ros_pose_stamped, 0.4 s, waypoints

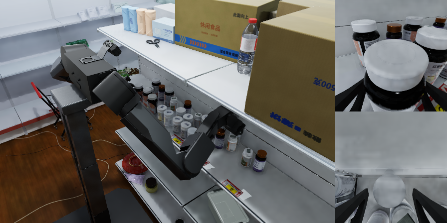R 548 -328 97, 62 0 -79, -1 -100 -1, 69. L 383 319 52, 84 -49 -21, -50 -86 1, 78. Camera -298 -921 870, 49 67 -56, 81 -59 0
right_pose: {position: {x: 0.5476, y: -0.3280, z: 0.0967}, orientation: {x: -0.945, y: 0.005, z: -0.328, w: 0.004}}
right_gripper: {position: 0.0691}
left_pose: {position: {x: 0.3832, y: 0.3187, z: 0.0520}, orientation: {x: 0.750, y: -0.200, z: 0.608, w: 0.167}}
left_gripper: {position: 0.0779}

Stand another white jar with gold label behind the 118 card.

right_pose: {position: {x: 0.5529, y: -0.3279, z: 0.0797}, orientation: {x: -0.947, y: 0.002, z: -0.321, w: 0.003}}
right_gripper: {position: 0.0699}
left_pose: {position: {x: 0.3781, y: 0.3197, z: 0.1074}, orientation: {x: 0.757, y: -0.198, z: 0.602, w: 0.163}}
left_gripper: {position: 0.0794}
